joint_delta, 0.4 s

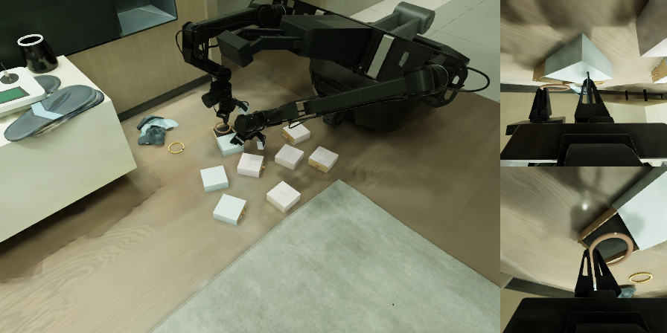R joints 8 104 -38 -46 -14 -115, 210 -305 59, -4 -10 -99, 88 46 -8, 7. L joints -52 157 -133 -30 18 -124, 268 -190 51, 33 -55 -77, 85 53 -1, 0. Camera 862 617 948, -45 -52 -73, -76 65 0

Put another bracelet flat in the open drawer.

R503534463505498502493
